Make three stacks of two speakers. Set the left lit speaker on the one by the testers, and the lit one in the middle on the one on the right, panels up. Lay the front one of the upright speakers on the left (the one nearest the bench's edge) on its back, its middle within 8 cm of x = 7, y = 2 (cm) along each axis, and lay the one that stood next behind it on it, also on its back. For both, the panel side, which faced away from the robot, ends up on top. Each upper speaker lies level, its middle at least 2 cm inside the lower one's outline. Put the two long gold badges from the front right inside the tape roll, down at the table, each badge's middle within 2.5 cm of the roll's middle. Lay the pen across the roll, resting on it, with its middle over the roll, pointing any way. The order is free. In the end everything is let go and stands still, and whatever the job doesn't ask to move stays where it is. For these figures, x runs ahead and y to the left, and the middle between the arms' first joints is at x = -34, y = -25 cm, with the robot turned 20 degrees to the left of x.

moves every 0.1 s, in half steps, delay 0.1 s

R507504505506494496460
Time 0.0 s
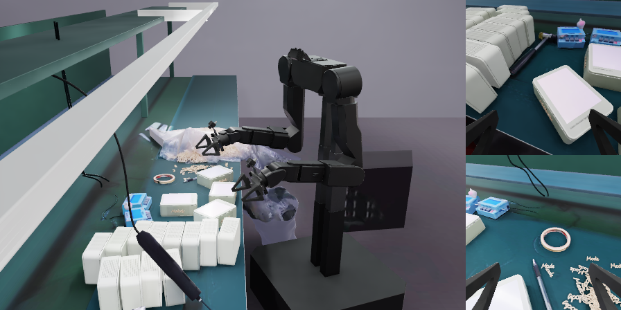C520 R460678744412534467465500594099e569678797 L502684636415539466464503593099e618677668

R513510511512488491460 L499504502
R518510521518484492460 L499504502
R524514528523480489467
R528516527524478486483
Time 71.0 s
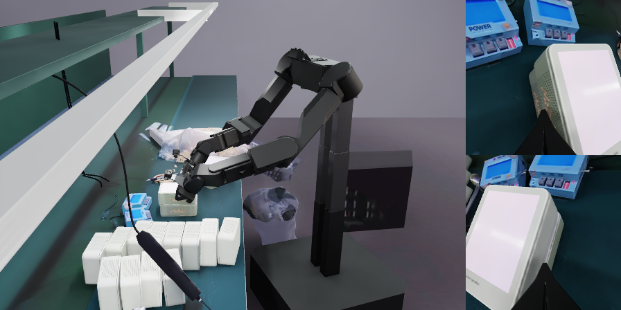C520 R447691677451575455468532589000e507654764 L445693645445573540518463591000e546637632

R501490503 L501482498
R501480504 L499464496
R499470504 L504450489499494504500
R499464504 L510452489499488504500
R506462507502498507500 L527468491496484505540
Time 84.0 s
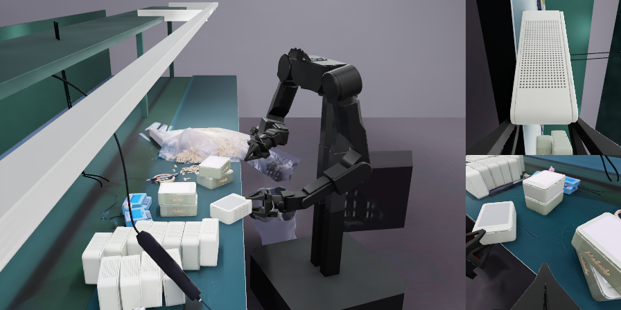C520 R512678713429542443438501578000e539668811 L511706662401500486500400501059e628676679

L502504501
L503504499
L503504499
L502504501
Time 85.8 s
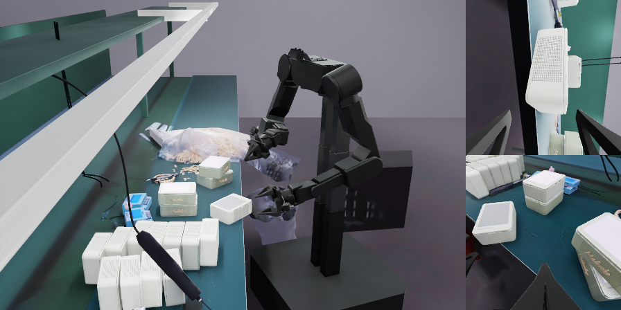C520 R512678713429542443438501578000e539668811 L521705659405522479476403505071e640673682

L487444442482488474500
L481440442480490478500
L475436440480490480500
L476440442481490476500
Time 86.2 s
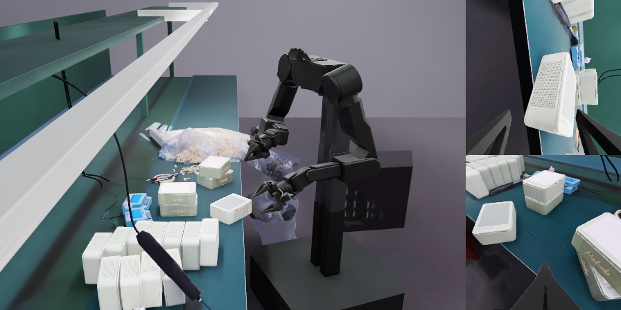C520 R512678713429542443438501578000e539668811 L521701649416542467452413511071e636674680

L475446446482490474500
L468444452480492478500
L462454452481492476500
L457464450482492472500
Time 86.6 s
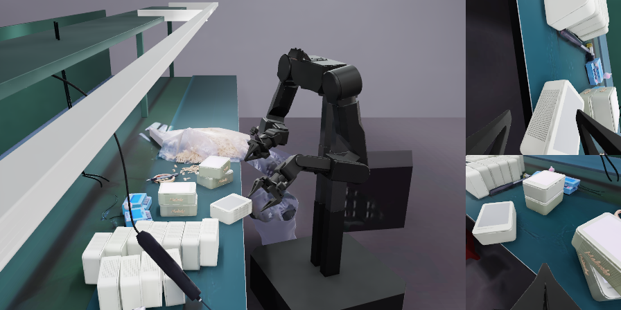C520 R512678713429542443438501578000e539668811 L519695639431557455432428514071e622677673

L442472449482494472500
L435484446482494472500
L437502445484492469500
L439506446483490466500
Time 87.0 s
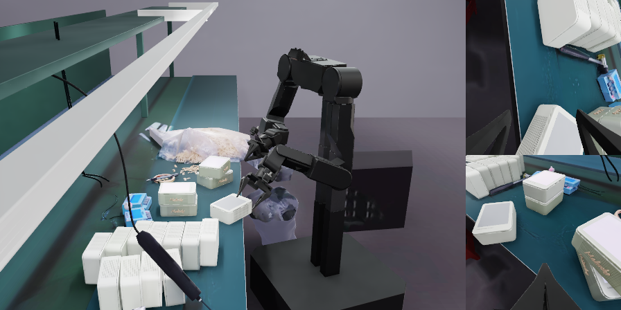C520 R512678713429542443438501578000e539668811 L508690631446564445418444514071e601677660

L459504460487494478500
L460504458487494476500
L465514449486490467500
L461502454487494478500e432472477
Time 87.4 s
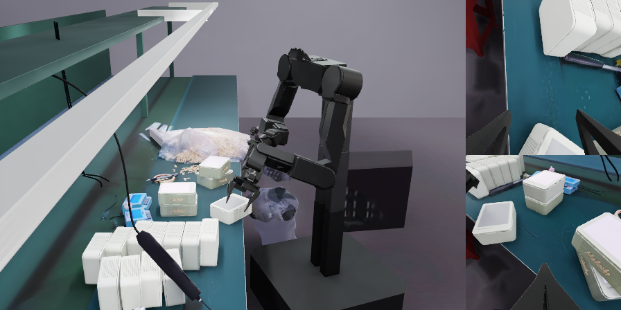C520 R512678713429542443438501578000e539668811 L500692625462569438409461512071e584672652

L460492447484492479500e427468484
L466522458491488467500
L463516474493492474500
L455494471490494481500
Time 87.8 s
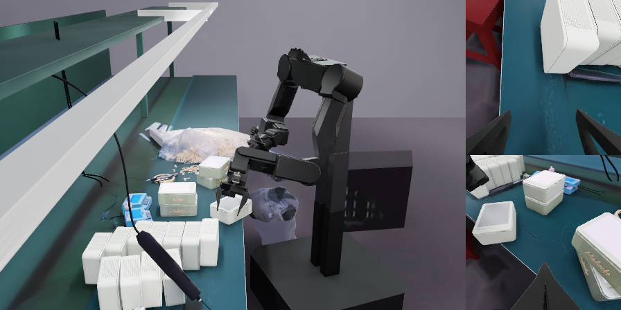C520 R512678713429542443438501578000e539668811 L492691615478568430403478509071e569665647

L468508471491492478500
L469514469493492474500
L472502471494494483500e444472518
L482504472495496485500e462484522
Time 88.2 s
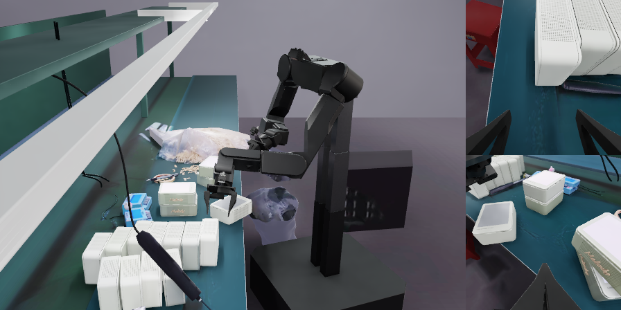C520 R512678713429542443438501578000e539668811 L484690610489565425401490506071e556657647

L493526489505492487500
L494516483498494489500
L492502480498496493500
L494500483
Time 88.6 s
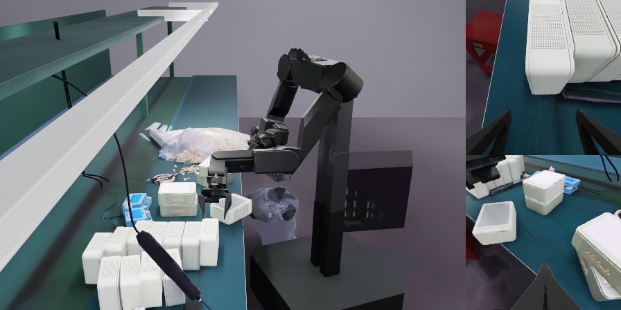C520 R512678713429542443438501578000e539668811 L482692607495565424400497504071e550655650

L495502483499498497500
L498504482
L496504488501498498500
L498502493e492498510
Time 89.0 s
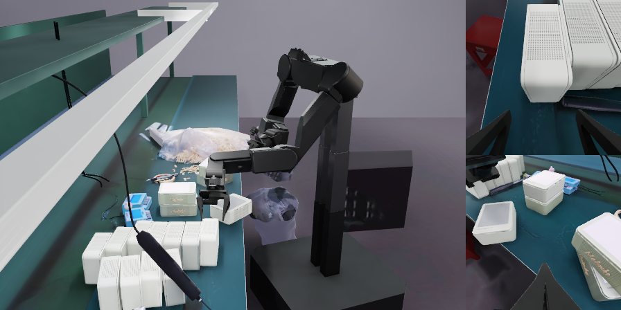C520 R512678713429542443438501578000e539668811 L481692604497563423400499503071e548653650

Le494500511
L501504504
L502504501
L503504499
